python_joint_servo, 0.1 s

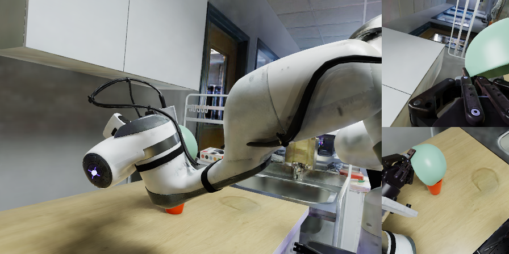R joints -82 -70 105 -109 -35 108 14, 570 130 264, 32 -93 20, -14 -25 -96, 7. Camera 81 736 307, 55 -84 -4, -83 -55 8
arm.servo_j([-1.424, -1.228, 1.837, -1.901, -0.616, 1.880, 0.243])
arm.gripper.move(0.007)

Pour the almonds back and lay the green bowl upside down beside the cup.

arm.servo_j([-1.443, -1.238, 1.847, -1.887, -0.615, 1.881, 0.232])
arm.gripper.move(0.000)
